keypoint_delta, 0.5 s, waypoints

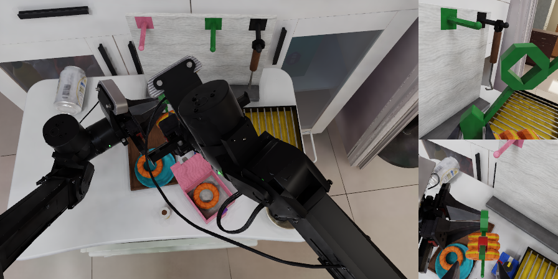R -46 473 241, -44 62 65, 83 0 56, 30. L -101 579 313, 83 -1 55, 55 -16 -82, 18. Camera 761, 0 93 38, 100 0 0

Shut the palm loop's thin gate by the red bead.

R490514518505499505497499500 L500500500490503515509497486
